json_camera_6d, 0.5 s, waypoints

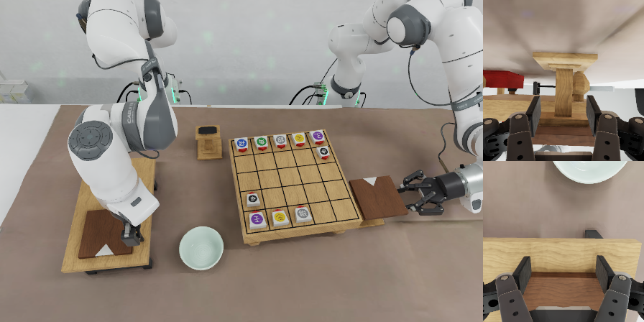R -254 163 780, -2 58 82, 11 81 -57, 71. L 466 116 920, -93 31 21, 15 82 -55, 51. Camera 873, 2 -59 -81
{"right": {"position": [-0.254, 0.163, 0.780], "rotation": [0.994, -0.077, 0.082, 0.110, 0.814, -0.571], "gripper": 0.071}, "left": {"position": [0.466, 0.116, 0.920], "rotation": [0.346, 0.479, 0.807, 0.149, 0.821, -0.551], "gripper": 0.051}}

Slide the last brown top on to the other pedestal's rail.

{"right": {"position": [-0.254, 0.174, 0.796], "rotation": [0.994, -0.078, 0.077, 0.109, 0.806, -0.582], "gripper": 0.070}, "left": {"position": [0.466, 0.116, 0.920], "rotation": [0.347, 0.479, 0.807, 0.150, 0.820, -0.552], "gripper": 0.051}}
